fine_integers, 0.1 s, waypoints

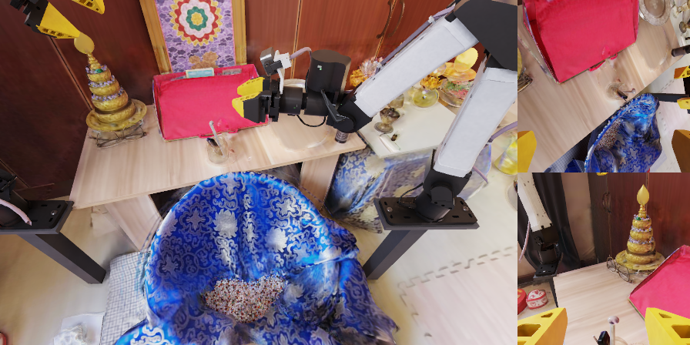R 177 -40 200, 15 99 0, 99 -15 -6, 50. L 221 249 337, 32 -55 -77, -22 -84 50, 90. Camera -315 -68 500, 67 -2 -75, -2 -100 1
17655,-3985,20009,-13445,-10910,-12724,5013,22082,24902,33682,25218,-1675,5060,9048

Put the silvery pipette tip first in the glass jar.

17797,-4249,20483,-13569,-10751,-12866,5044,22009,24826,33678,25238,-1662,5018,9102
